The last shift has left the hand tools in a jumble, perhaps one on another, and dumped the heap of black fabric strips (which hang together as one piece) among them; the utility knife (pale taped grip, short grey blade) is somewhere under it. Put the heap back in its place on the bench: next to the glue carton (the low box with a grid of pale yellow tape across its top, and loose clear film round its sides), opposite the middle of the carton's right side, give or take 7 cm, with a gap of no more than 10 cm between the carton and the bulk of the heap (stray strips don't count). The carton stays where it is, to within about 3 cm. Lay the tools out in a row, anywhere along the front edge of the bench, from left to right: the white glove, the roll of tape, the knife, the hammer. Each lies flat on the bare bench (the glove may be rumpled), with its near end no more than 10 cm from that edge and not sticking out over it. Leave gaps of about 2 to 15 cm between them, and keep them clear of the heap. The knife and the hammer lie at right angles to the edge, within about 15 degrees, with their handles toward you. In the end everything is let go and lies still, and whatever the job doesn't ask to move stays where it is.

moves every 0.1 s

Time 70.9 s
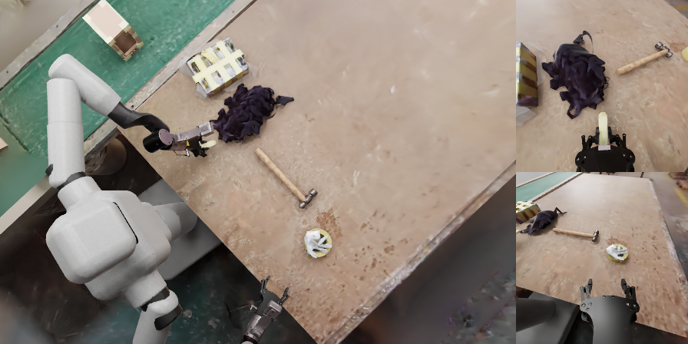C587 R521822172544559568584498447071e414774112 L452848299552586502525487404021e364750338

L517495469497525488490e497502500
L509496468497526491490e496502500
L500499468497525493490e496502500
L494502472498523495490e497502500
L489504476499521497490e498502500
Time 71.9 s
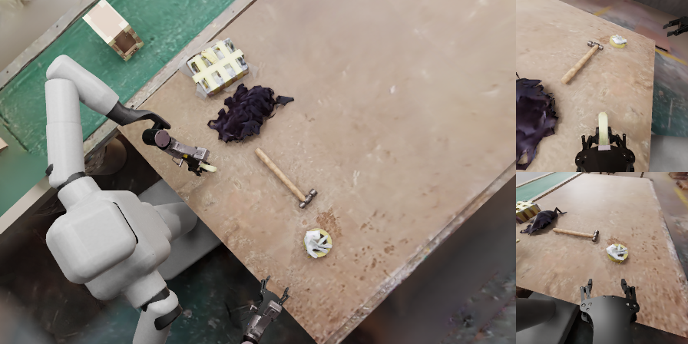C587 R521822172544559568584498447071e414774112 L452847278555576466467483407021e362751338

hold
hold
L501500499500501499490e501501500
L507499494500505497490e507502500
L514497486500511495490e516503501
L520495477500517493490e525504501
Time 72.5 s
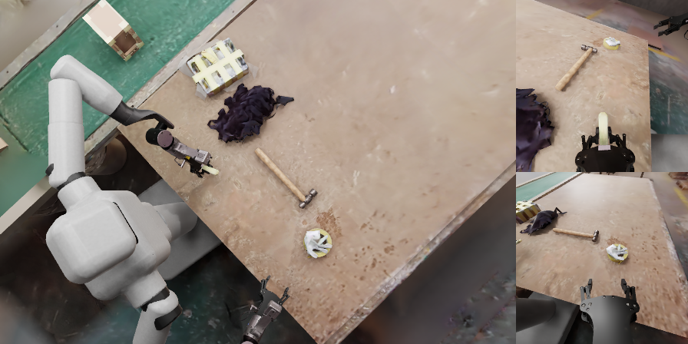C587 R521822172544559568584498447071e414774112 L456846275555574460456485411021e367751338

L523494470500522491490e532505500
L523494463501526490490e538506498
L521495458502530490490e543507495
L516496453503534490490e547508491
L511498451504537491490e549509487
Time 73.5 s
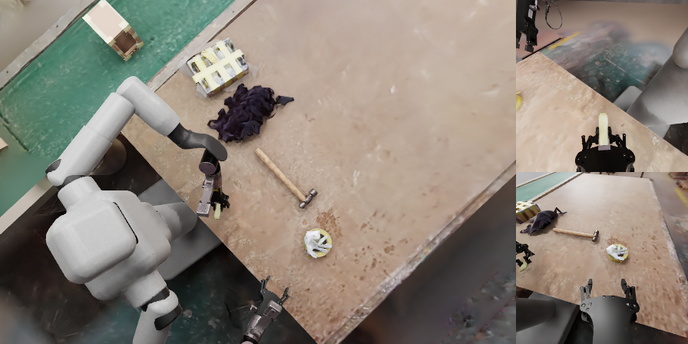C587 R521822172544559568584498447071e414774112 L464847236498576436402511516021e410759324

L500510482513534496490e540508465
L504509487514530496490e536507465
L506507492515526496490e531506465
L508504494514523497490e526505467
L509501496512519498490e521504470
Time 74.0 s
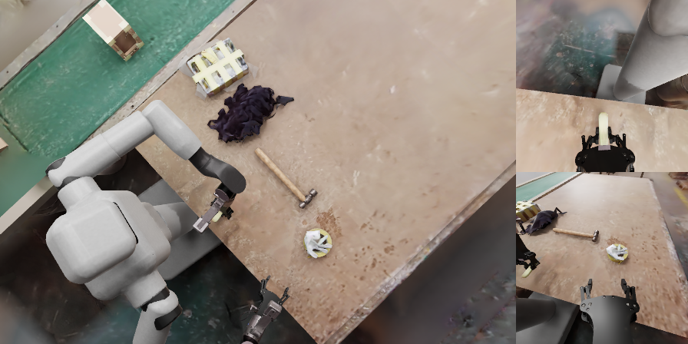C587 R521822172544559568584498447071e414774112 L466851233477591465422504563021e426762308

L509500497510514498490e516503475
L507500498508510498490e510502482
L504499498505506499490e506502489
L501499498501503499490e502501496
hold
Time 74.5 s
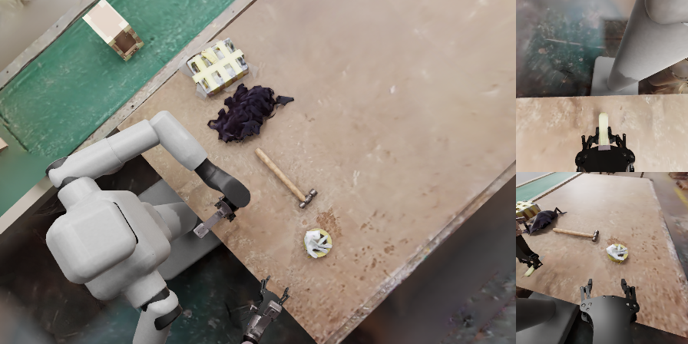C587 R521822172544559568584498447071e414774112 L468851233475594476431500572021e430763301

hold
hold
hold
L500507500
L500512500
L499512500
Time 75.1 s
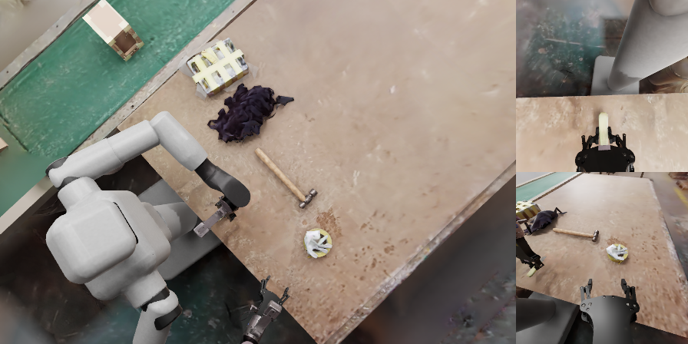C587 R521822172544559568584498447071e414774112 L468853233476594476431500572021e430764301

L499512499e505496494
L499514499e505495493
L500512502
L500509502
L500508500
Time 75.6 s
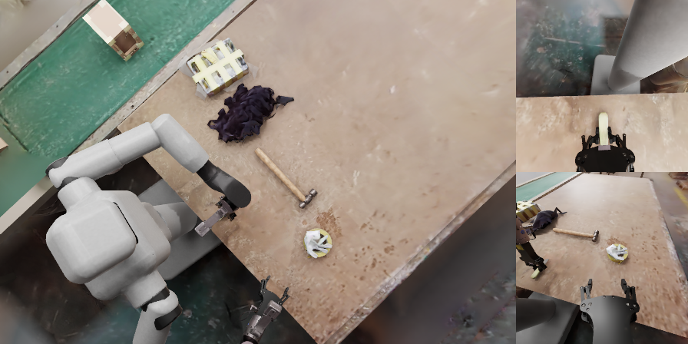C587 R521822172544559568584498447071e414774112 L468858233476594476431500572021e431764299

L500505499501500501520
L499502499500500501520
L499500499500500500517
L499500500500500500505
hold
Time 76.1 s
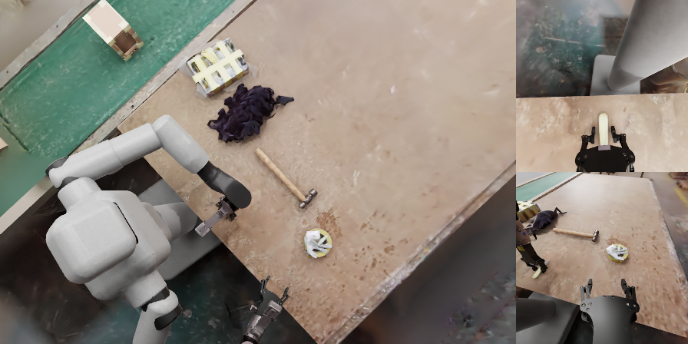C587 R521822172544559568584498447071e414774112 L468860233475594477431500572039e431765298

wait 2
L500494500
L500489500
L501485500
L501488500
L501487500500500500530e502486502
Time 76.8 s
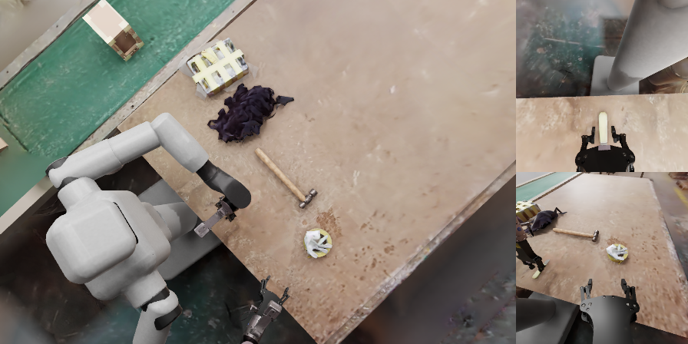C587 R521822172544559568584498447071e414774112 L468855233475594477431499572044e431762299

L500486500500500500530e503484502
L502485502501500499521
L501489500500500499505
L501494500
L500498500
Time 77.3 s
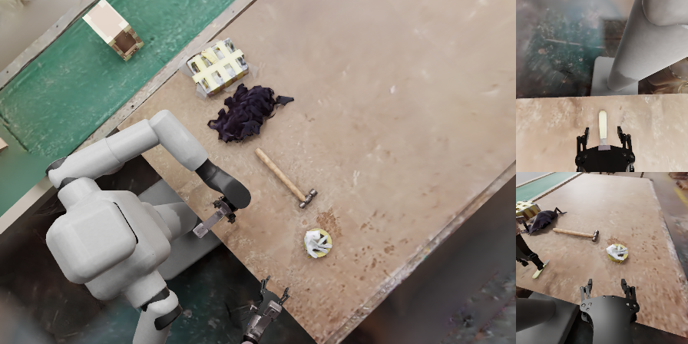C587 R521822172544559568584498447071e414774112 L468850233475594477431500572069e432757300

hold
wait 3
L500498500e499501501
L499497500497499501500e496504506
L498497502494498501500e491508512
L496495505491497501500e485513520
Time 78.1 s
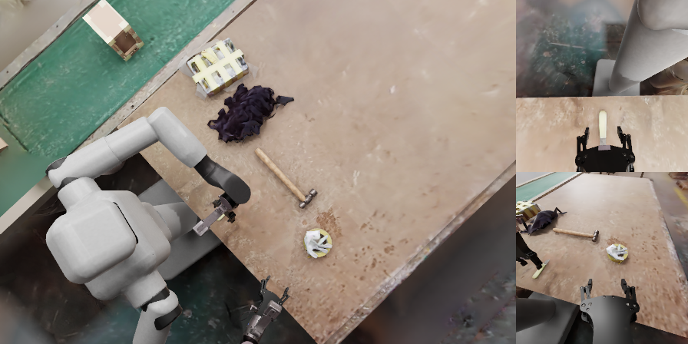C587 R521822172544559568584498447071e414774112 L468848234475592471430503571069e429759304

L495493508489495501500e478517526
L494491512487494500500e471520530
L494491518486493499500e464522533
L494490525486491498500e457523533
L494490534486490497500e449523533
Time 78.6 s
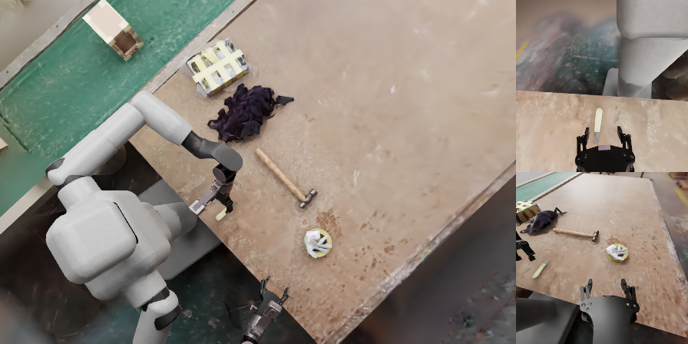C587 R521822172544559568584498447071e414774112 L466843243482584448422520559069e412769319

L491490543488489495500e442521531
L487492553491488494500e434518529
L482493561494488493500e429513524
L476494568498488493500e426506519
L468495574501488493500e424498514
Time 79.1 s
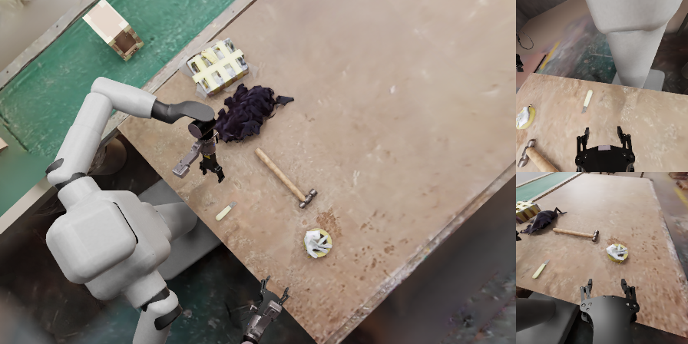C587 R521822172544559568584498447071e414774112 L457839272504578438416536540069e378774331

L461495577505489494500e423490509
L453494578510490495500e425482503
L447491576513492496500e429475498
L443488572516495498500e435468494
L441484567518497501500e444462491
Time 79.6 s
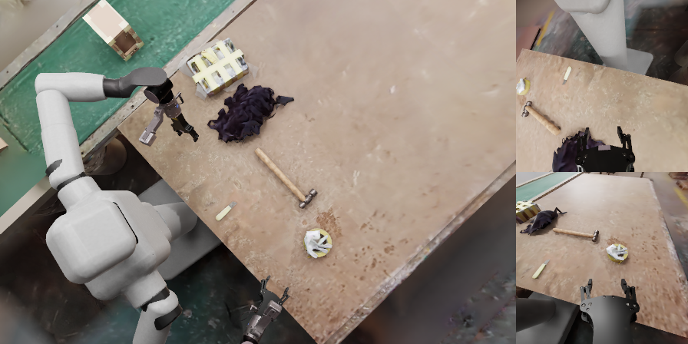C587 R521822172544559568584498447071e414774112 L433834310518589457414535537069e344763331

L441480560518500503500e452458488
L444478553519502504500e460456486
L448476546519503506500e468456485
L454474538517504507500e475458485
L461474532516505506500e482461486
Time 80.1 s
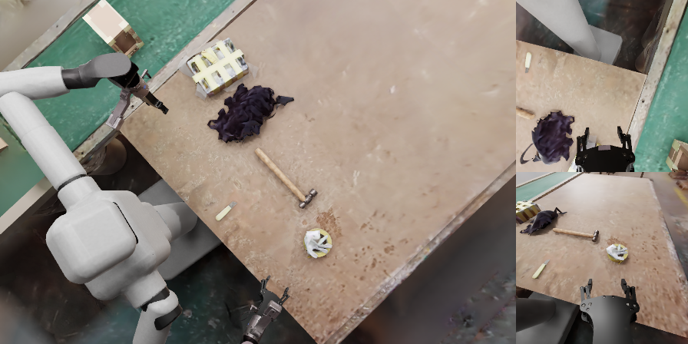C587 R521822172544559568584498447071e414774112 L407822334509599486414514549069e327743325

L467478525514506507500e488463487
L473483517510505507500e493471490
L481487512507504505500e496480493
L488492507505502503500e498488495
L495497503502501502500e499495498
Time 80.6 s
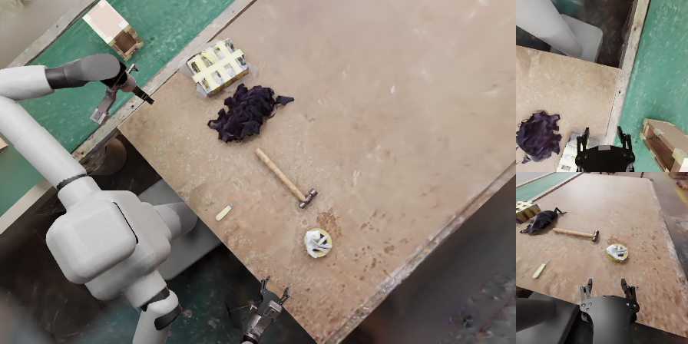C587 R521822172544559568584498447071e414774112 L398815341500600500417500555069e323731321

hold
hold
hold
hold
R501501503e502502500
R503505510501498501500e508507501
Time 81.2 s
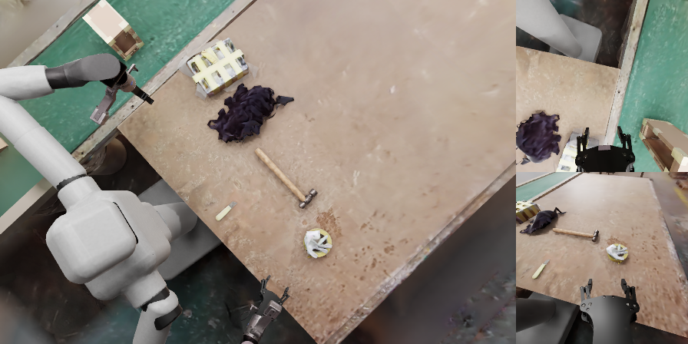C587 R521822173544559568585499447071e415775112 L397815341500600500417500555069e323731321

R505510521502495501500e517515502
R509513531503492501500e526521504
R511515540503490501500e534525506
R514516546502488501500e542526508
R515515551501486501500e548524511
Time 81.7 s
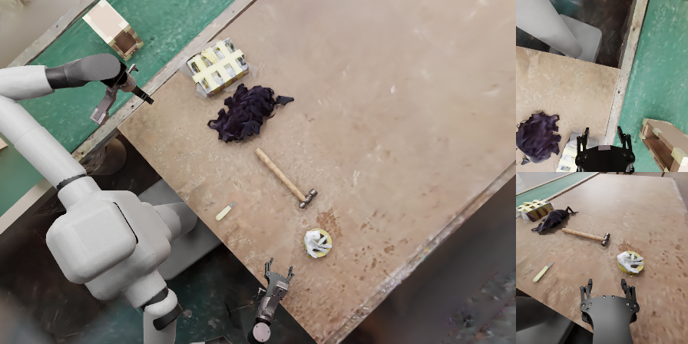C587 R525829188532558575591502459071e428784114 L397815341499600500417500555069e323731321

R517513552498485499500e553521513
R519511549496485498500e555515515
R521509544493485497500e557509517
R525507535490486496500e557502517
R528504526489487495500e554495516
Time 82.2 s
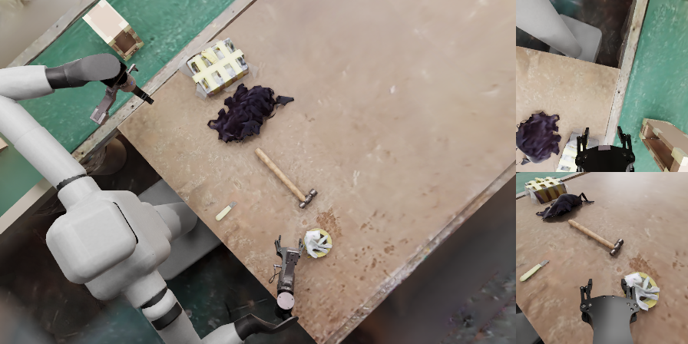C587 R535837211513567573599496487071e457789122 L397815341499600500417500555069e323731321

R532501515487490494500e549489515
R534498505486492493500e543485513
R534495498486494493500e537483511
R533494492488497494500e530482508
R529493489490498495500e523484506
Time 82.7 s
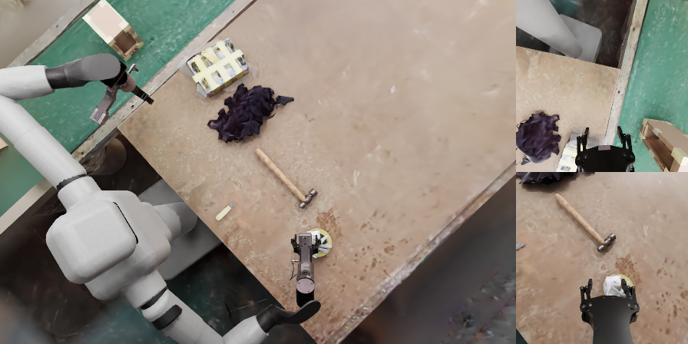C587 R550837211513581557599484500071e475783128 L397815341499600500417500555069e323731321

R523494489492499496500e516487504
R514495493495500497500e509492502
R506497497e504497501
hold
hold
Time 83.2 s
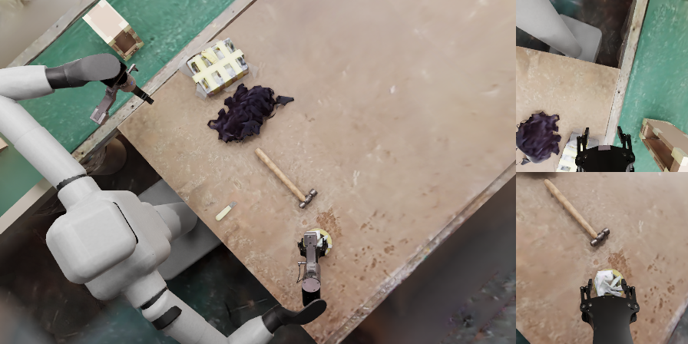C587 R555836209515584552598481502071e479780129 L397815341499600500417500555069e323731321

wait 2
R500502501500500501500e502500502
R499506504498501503500e505500505
R498510508496503506500e511499510
R498513512495504507500e515498514
R499514513494504508500e519496518
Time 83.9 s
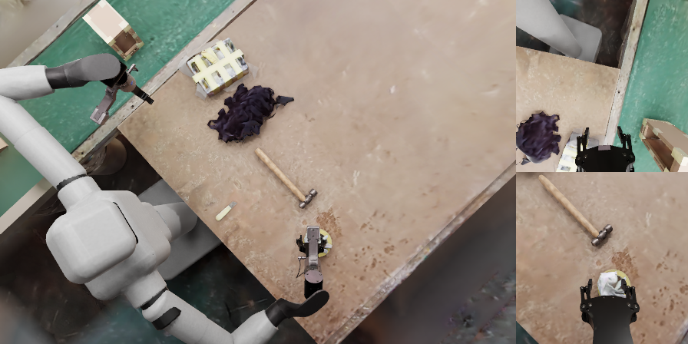C587 R554841211510588546599490498071e484779133 L397815341499600500417500555069e323731321

R500513512491505508500e522493521
R503510509489506508500e523490522
R506505505489506506500e523486522
R510501500489506504500e521484520
R512498496489506503500e518483518
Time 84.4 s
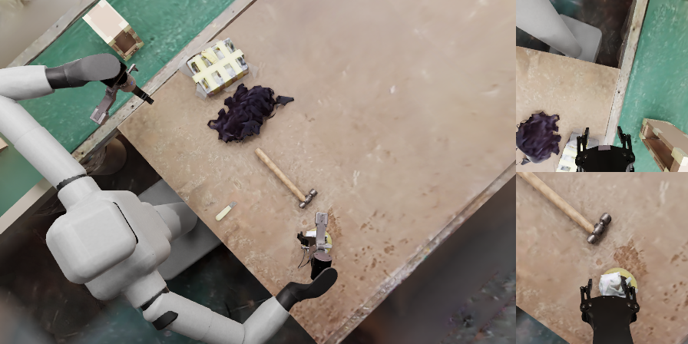C587 R555846213503596529599500489071e493774142 L397815341499600500417500555069e323731321

R512495495490507502500e515484516
R511494495492506500500e511487511
R507495497495503500500e507492507
R503497499e503496503
hold
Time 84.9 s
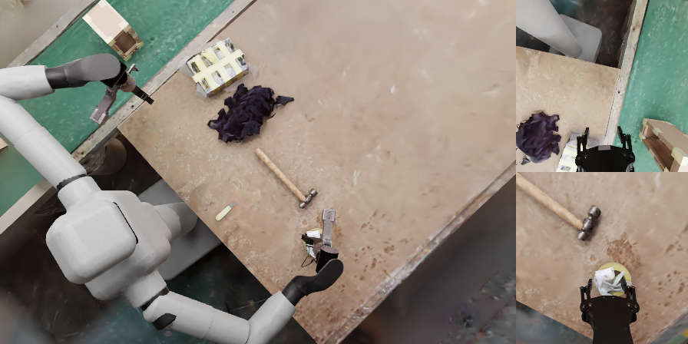C587 R558844210503599517598500481071e498769147 L397815341499600500417500555069e323731321

hold
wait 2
R500506501
R500512502
R498514502
R498514502
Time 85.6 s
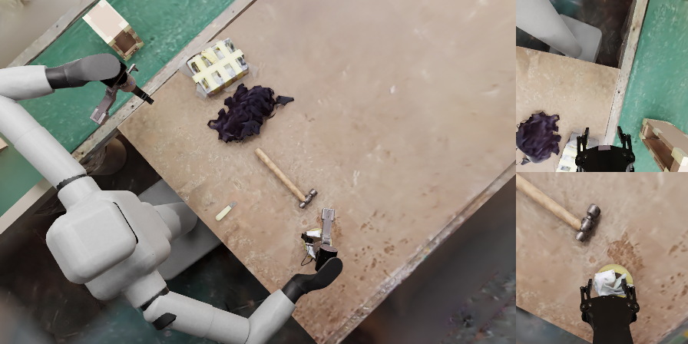C587 R559847211503599517598500481071e498770148 L397815341499600500417500555069e323731321

R498515502
R498514502
R498512502e501499502
R499510502e502498502
R501505500499499499460
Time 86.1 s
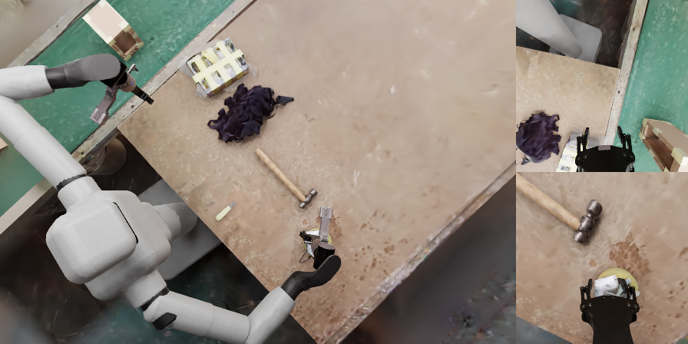C587 R558853212503599517598500481066e498771150 L397815341499600500417500555069e323731321

R501502500500500499460
R500501500500500500460
R498502500500500501460
R497502501500499501469
R497502501500499500479
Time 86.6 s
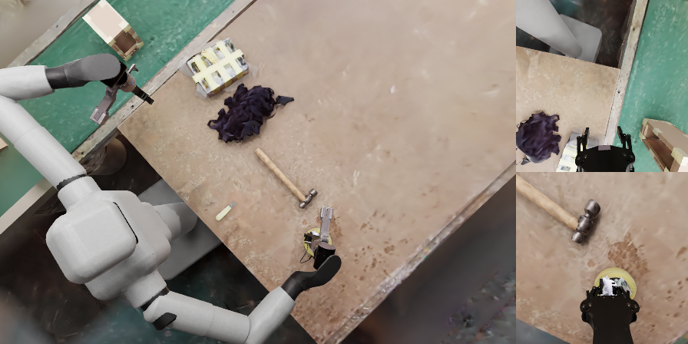C587 R559853212504599517598500481019e498771150 L397815341499600500417500555069e323731321

R498501500500500500481
R499501500500500500482
R500500500500500500482
R500494500
R500488500
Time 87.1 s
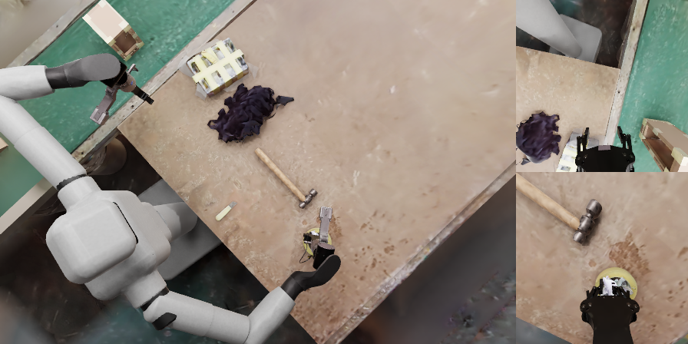C587 R558853212503599517598500481019e498771149 L397815341499600500417500555069e323731321

R501484500
R503488500
R503488500
R502485500
R503482500
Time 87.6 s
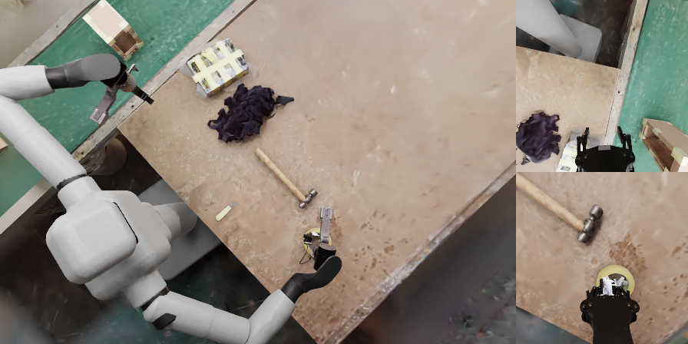C587 R557847212502599517598501481019e498768148 L397815341499600500417500555069e323731321

R503487500
R504487500e503488498
R503485500e504486498
R505481499
R504486500
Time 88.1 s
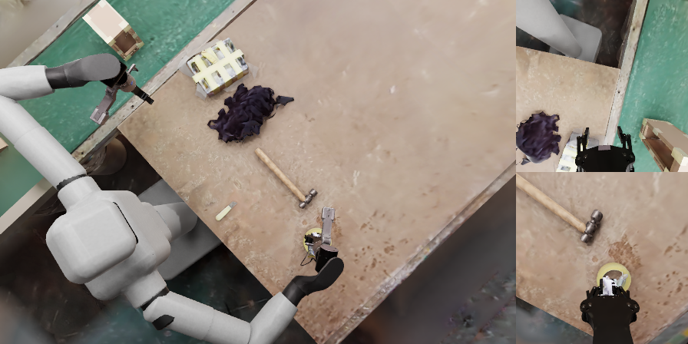C587 R558841212503599517598501481019e499764147 L397815341499600500417500555069e323731321

R503487500
R502485500
R503482500
R503487500
R503493500e502491499
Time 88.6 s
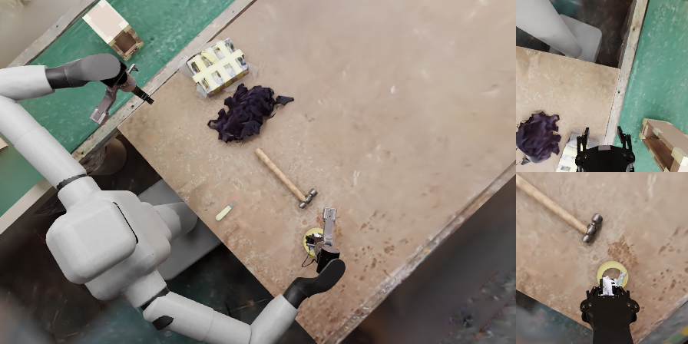C587 R557836212502599517598501481019e500762146 L397815341499600500417500555069e323731321

R502497500e502492500
R504497499
R503497500
R503498500
hold
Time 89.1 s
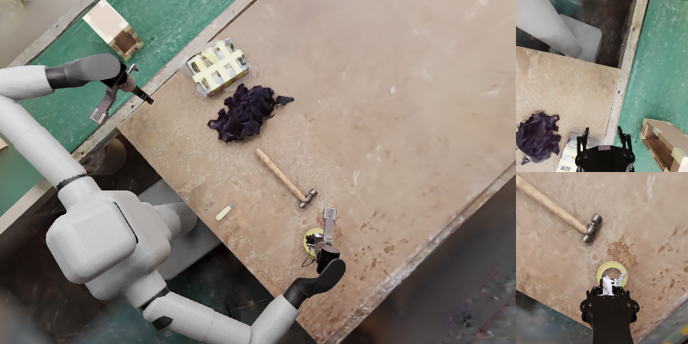C587 R558835212503599517598500481019e500760146 L397815341499600500417500555069e323731321

hold
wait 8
R497500507501498501490e501500503
R488501527502493501490e504502510
R474502555505487502490e508504522
R458502581507480502490e511504533
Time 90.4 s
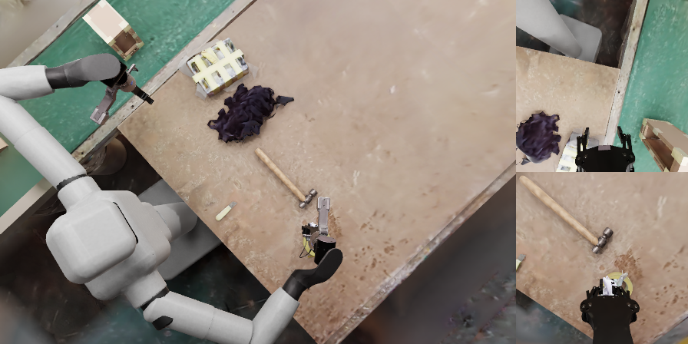C587 R552836226499598522600502493019e502760152 L397815341499600500417500555069e323731321

R442499598508475502490e512503544
R424495609509470503490e512501553
R406490611510466503490e509497560
R391487604510464502490e505493564
R379485590509463501490e500488567
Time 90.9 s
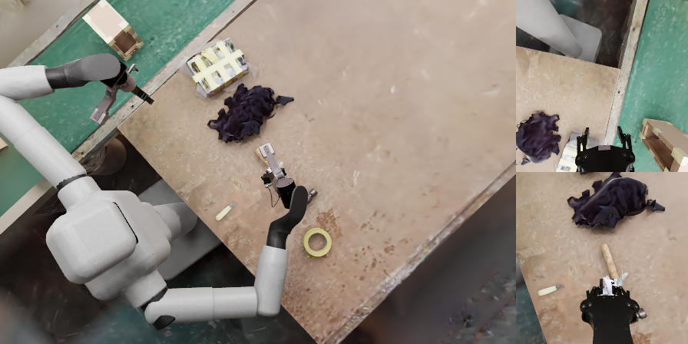C587 R507832278479592532588504547019e506759180 L397815341499600500417500555069e323731321

R371486572507463501490e494484568
R369488553505464500490e487481567
R374492533504466500490e482479563
R383497514502469500490e478478557
R399503499500472498490e476479550
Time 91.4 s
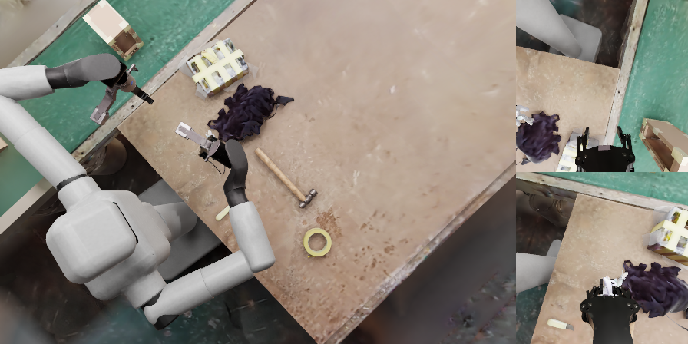C587 R446828298461590522548500588019e499750210 L397815341499600500417500555069e323731321

R415506489499476498490e475481542
R434508485499481498490e478484532
R455508486499486498490e482488523
R473505490499491499490e488492514
R489502495500496499490e495496506
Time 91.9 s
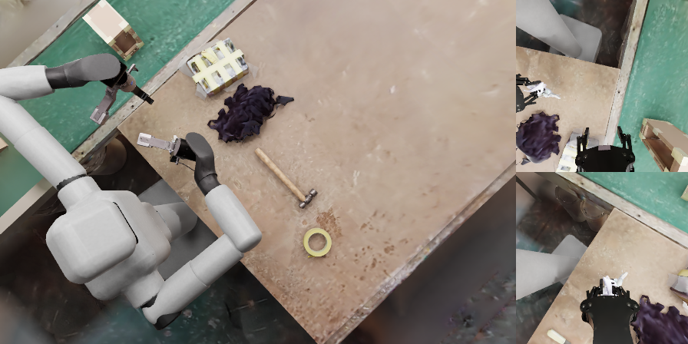C587 R421831292459590510525501597019e490744223 L397815341499600500417500555069e323731321

R497501498
R498500498
hold
hold
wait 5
R498506500
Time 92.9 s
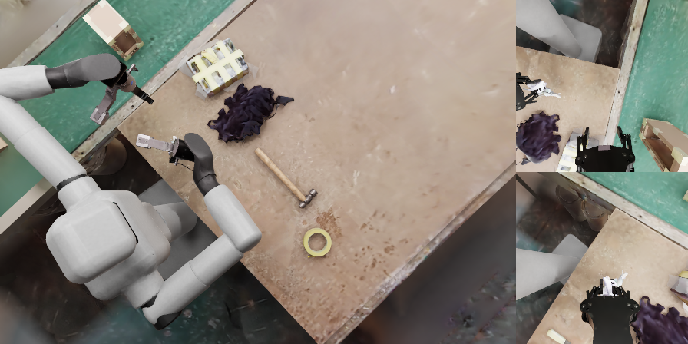C587 R420831292459591510524500597019e489744223 L397815341499600500417500555069e323731321

R496511499
R495515497
R496512498
R496512499e500518499
R495513499e500521499
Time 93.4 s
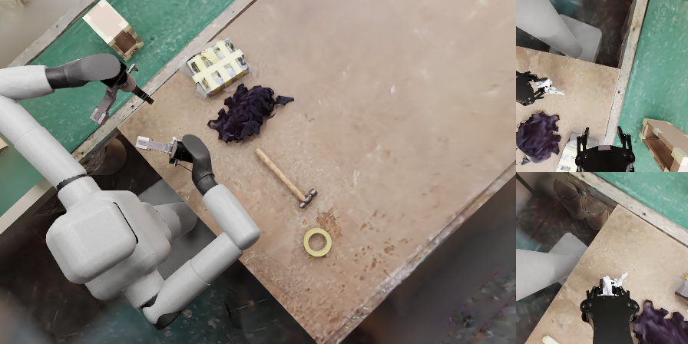C587 R418837291460591510523499597019e489749224 L397815341499600500417500555069e323731321

R493514497
R496511498
R496512499
R495513499
R495515498e498519499
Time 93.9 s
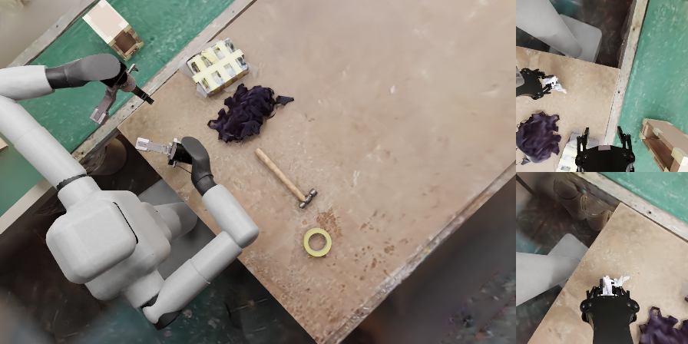C587 R416843291460591510523499597019e488754224 L397815341499600500417500555069e323731321

R496512498e499518497
R494511497
R495513498
R495515498
R496512498
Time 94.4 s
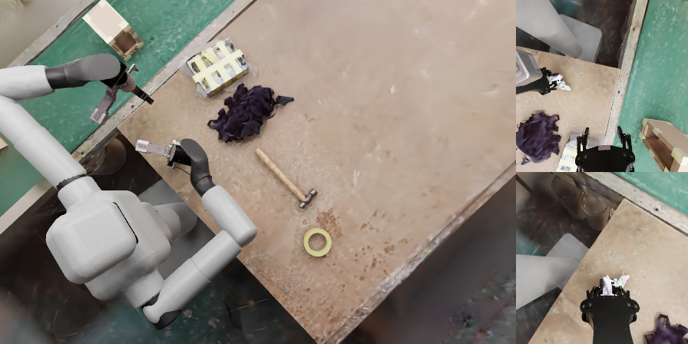C587 R414849290459591510524500597019e486761224 L397815341499600500417500555069e323731321

R496512498e497517497
R496514498e496520496
R493514497
R496511498
R499510499
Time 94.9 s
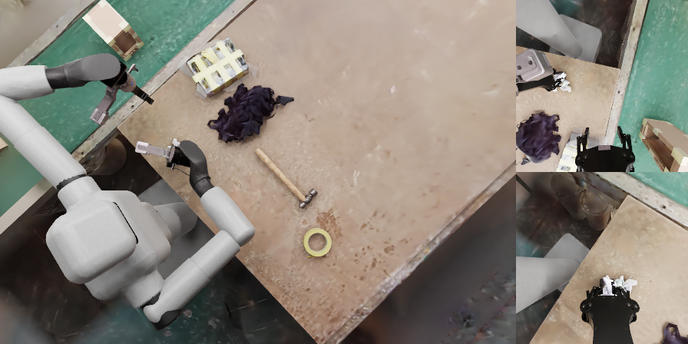C587 R412854289459591510524500597018e485766223 L397815341499600500417500555069e323731321

R500510499
R500507500499501500540e498510497
R500503500499500500540e499508497
R498500499500500501538
R500501500500501501519
